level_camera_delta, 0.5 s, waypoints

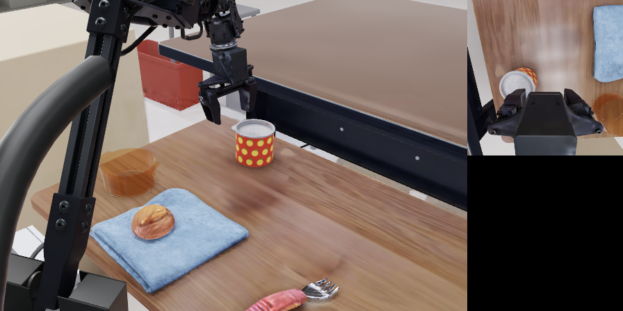R -5 310 680, 10 99 -4, -77 5 -64, 55. Camera 418, 0 50 87, 100 0 0

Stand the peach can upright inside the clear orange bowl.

R514515512505509509501
